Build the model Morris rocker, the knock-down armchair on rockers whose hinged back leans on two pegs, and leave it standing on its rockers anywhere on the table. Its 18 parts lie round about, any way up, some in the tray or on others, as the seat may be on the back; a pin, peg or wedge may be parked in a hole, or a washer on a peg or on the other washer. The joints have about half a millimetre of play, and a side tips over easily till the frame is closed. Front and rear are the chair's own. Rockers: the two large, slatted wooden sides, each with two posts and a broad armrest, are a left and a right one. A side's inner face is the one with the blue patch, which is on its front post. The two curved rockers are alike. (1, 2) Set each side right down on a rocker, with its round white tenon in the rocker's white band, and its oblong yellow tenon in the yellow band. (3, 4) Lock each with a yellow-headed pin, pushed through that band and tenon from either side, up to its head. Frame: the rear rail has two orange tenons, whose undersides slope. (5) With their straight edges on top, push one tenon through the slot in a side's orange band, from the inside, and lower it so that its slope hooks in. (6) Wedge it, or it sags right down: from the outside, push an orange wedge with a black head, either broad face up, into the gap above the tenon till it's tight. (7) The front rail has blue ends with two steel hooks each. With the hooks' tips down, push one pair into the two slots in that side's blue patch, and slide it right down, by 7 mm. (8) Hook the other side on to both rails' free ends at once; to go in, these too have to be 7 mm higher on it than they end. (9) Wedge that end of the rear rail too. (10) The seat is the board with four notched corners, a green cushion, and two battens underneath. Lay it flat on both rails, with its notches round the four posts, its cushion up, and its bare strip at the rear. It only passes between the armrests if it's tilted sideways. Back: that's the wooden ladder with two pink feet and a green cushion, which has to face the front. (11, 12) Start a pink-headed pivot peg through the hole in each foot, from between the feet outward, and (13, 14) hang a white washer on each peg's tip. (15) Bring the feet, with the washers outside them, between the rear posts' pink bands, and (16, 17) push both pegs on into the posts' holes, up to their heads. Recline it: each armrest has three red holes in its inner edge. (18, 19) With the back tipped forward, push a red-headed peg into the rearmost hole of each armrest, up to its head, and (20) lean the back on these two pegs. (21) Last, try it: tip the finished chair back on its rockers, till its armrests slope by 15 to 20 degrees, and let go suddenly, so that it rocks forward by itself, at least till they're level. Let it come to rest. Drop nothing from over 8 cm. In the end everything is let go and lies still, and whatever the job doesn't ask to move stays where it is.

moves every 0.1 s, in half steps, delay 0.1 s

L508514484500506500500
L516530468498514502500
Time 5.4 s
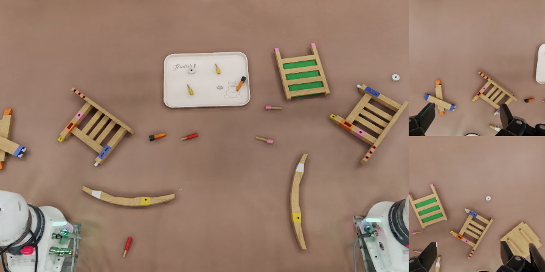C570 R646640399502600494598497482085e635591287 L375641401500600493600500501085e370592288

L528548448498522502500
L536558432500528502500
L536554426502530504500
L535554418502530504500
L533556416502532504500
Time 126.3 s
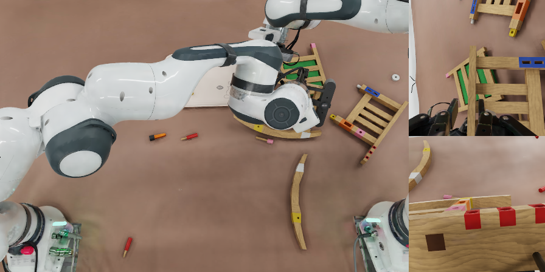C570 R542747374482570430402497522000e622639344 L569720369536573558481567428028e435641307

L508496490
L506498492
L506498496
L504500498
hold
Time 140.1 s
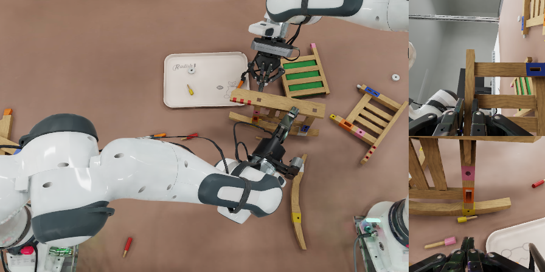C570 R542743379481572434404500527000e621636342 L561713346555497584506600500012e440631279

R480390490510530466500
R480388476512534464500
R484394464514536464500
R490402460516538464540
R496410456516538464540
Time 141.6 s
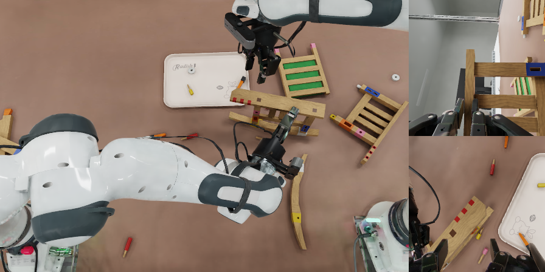C570 R532700366492594468460527588059e617600306 L561713346555497584505600500012e440631279

R526458458522548478500
R530464460524548478500
R534474462524548478500
R538480462524548480500
R542494466526546480500
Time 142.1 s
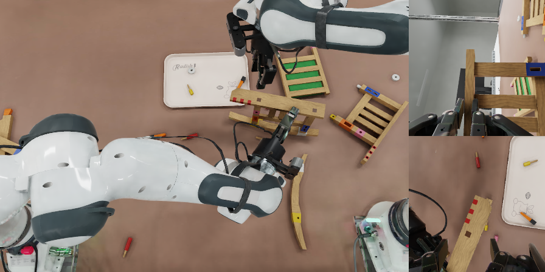C570 R533695360496598480491519598059e617594292 L561713346555497584505600500012e440631279

R548504470528546480500
R548524478526540482500
R548534484524532482500
R544538490520524486500
R538530494516516488500
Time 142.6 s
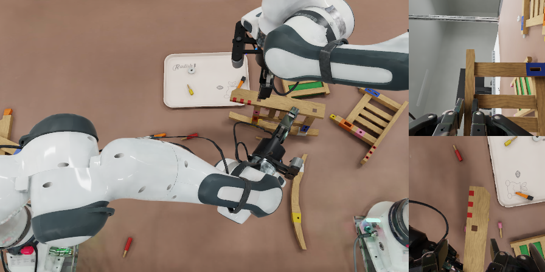C570 R537699355500600491517509598059e618591282 L561713346555497584505600500012e440631279

R532524498514510490500
R528516500512508490500
R524512502512506492500
R522512500512504492500
R520512500512502492500
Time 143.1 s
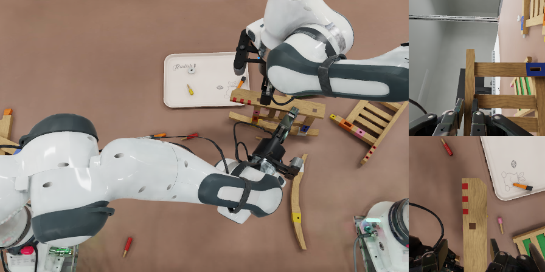C570 R540704354502600493524506597059e618591281 L561713346555497584505600500012e440631279

R520512500512502492500
R518510500510502492500
R518504502510502492500
R516500502510500492500
R514496502508498492500
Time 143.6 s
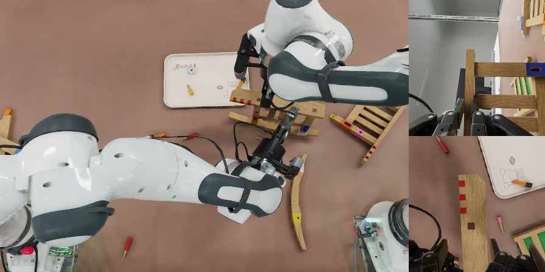C570 R541707354502600495526504596059e618591281 L561713346555497584505600500012e440631279

R512494502508498494500
R512494502508498494500
R512494502508498494500
R512494502508498494500
R508494500506500496500
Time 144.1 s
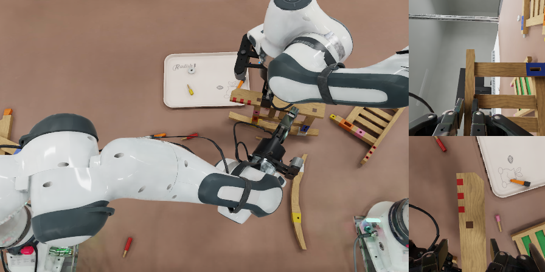C570 R541707354504600497526502597059e618591281 L561713346555497584505600500012e440631279

R506496498
R504496500
R504500500
hold
hold
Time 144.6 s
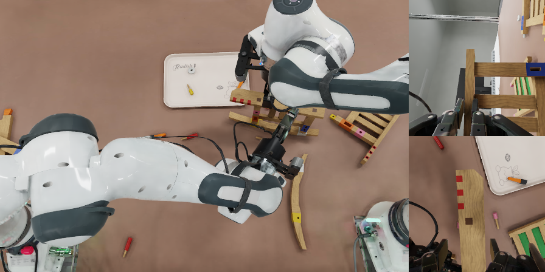C570 R542706354506600499526500597059e618591279 L561713346555497584505600500012e440631279

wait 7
R500504502
R500510502
R502516502
R504524502
R504530502
R502534502498498502500
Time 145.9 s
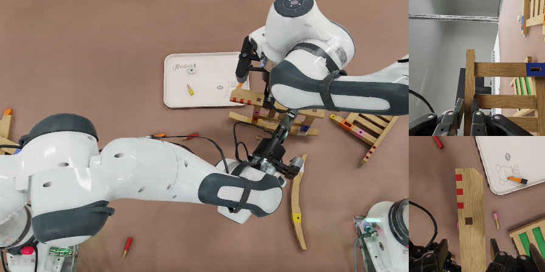C570 R543708354505600499526499597059e618591279 L561713346555497584505600500012e440631279

R500538502
R498538504
R498532504
R496530504
R496528504
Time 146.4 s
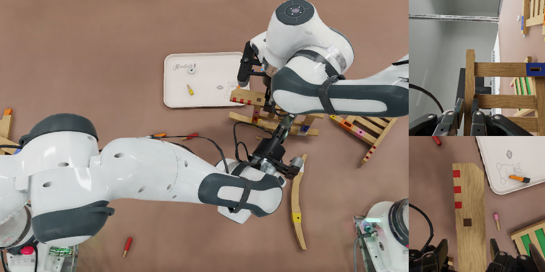C570 R544712354505600499526499597059e618591280 L561713346555497584505600500012e440631279

R496526504
R496526502
R496526502
R496524502
R496522502
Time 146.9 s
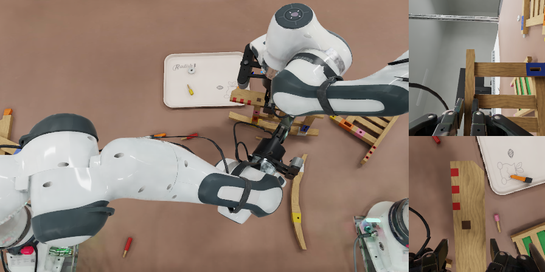C570 R544715354505600499525499597059e618591282 L561713346555497584505600500012e440631279

R496518502
R496514502
R494512502
R494510502
R494510502
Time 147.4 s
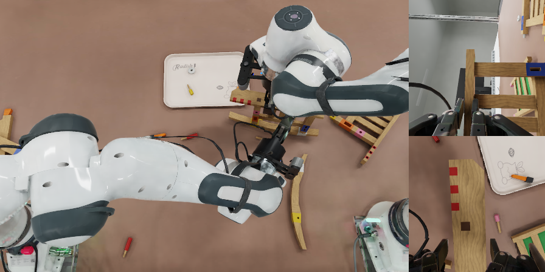C570 R544717354505600499525500597059e618592283 L561713346555497584505600500012e440631279

R494508502
R494504502
R494498500
R494494500
R494492500
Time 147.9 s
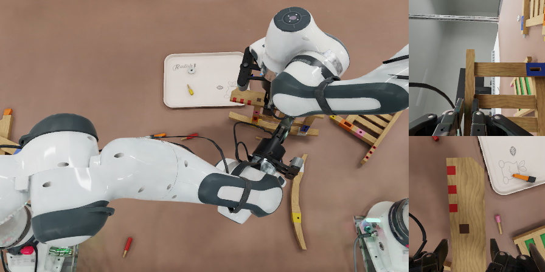C570 R544718354505600498525500597059e617592285 L561713346555497584505600500012e440631279

R496494500
R498496500
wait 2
R504500498
R504500498
R502500498
hold
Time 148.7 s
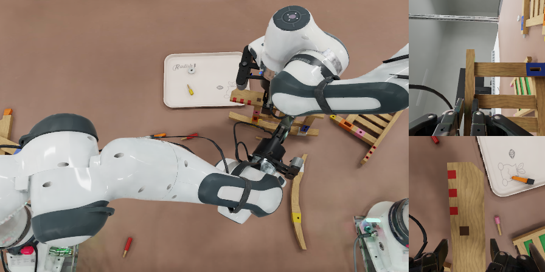C570 R543718354504600499525500597059e617592285 L561713346555497584505600500012e440631279

hold
hold
hold
R500500500500500500460
R500500500500500500460
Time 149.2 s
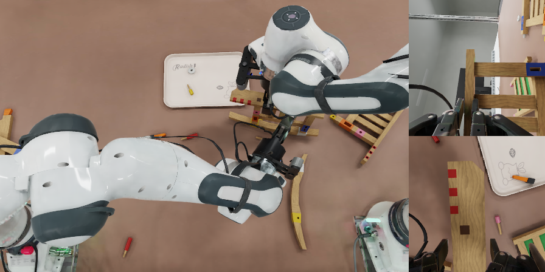C570 R543717354505600498525500597059e617592285 L561713346555497584505600500012e440631279

R500500500500500500460
R500500500500500500460
R500500500500500500460
R500500500500500500460
R500500500500500500460
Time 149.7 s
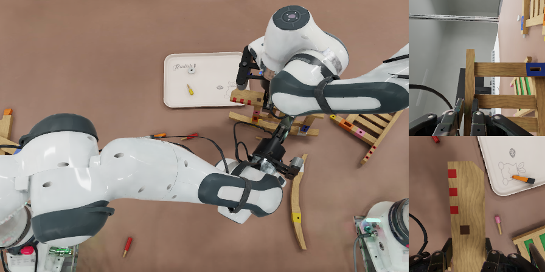C570 R543717354505600498525500597044e617592285 L561713346555497584505600500012e440631279

hold
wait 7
L500500500500500500518
L500500500500500500518
L500500500500500500518
L500500500500500500511
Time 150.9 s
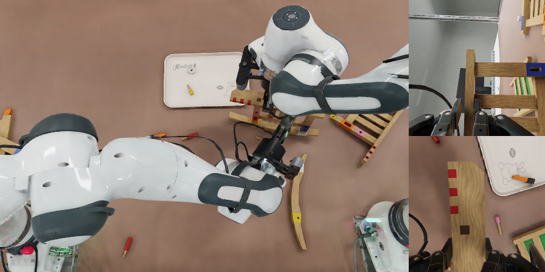C570 R543717354505600498525500597044e617592285 L561713346555497584505600500030e440631279

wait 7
L498502498
L498502498
L496502494
L494502492
L492502488
L490502488
L486502486
L484500486
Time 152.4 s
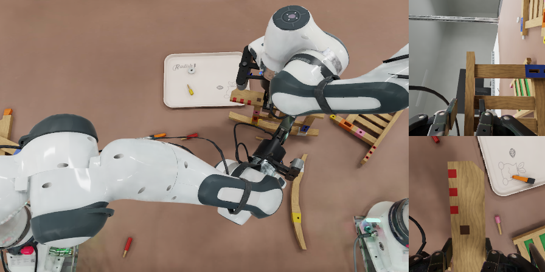C570 R543717354505600498525500597044e617592285 L561713345555498583505600499030e440631278

L478498480
L472496474
L466492468
L464490466
L464488468
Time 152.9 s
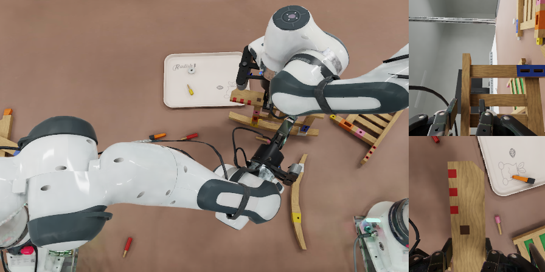C570 R543717354505600498525500597044e617592285 L559715341556499583504600499030e440630277

L466486472
L470486482
L472486484
L474488486
L472488484
